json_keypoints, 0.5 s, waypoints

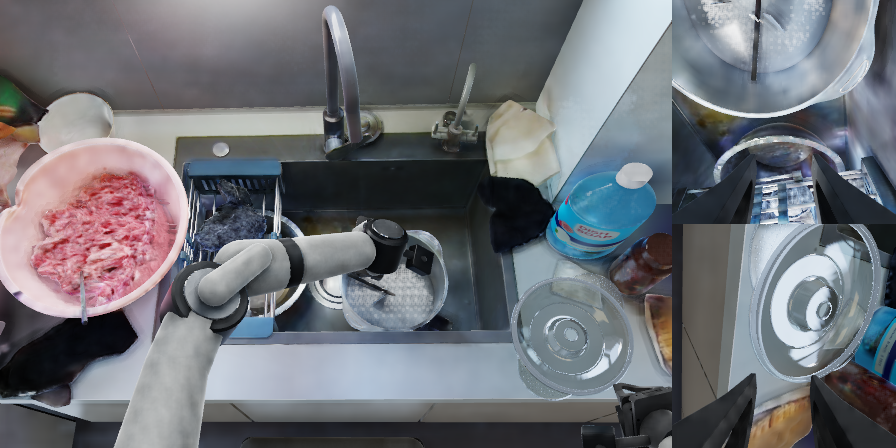R 194 -455 323, 56 13 -82, 79 19 58, 33. L 437 -59 240, 1 16 -99, -98 21 3, 35. Camera 46 -44 1287, 41 3 -91, 2 -100 -2
{"right": {"points": [126.4, -471.1, 420.7, 172.9, -460.6, 307.4, 215.3, -450.4, 338.3]}, "left": {"points": [436.5, -79.0, 358.7, 410.6, -53.5, 241.1, 463.9, -65.1, 239.6]}}

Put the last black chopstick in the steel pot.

{"right": {"points": [126.4, -471.1, 420.6, 172.5, -460.6, 307.0, 215.7, -450.3, 338.6]}, "left": {"points": [391.3, 73.0, 474.3, 374.1, 99.2, 355.1, 424.1, 75.4, 355.6]}}
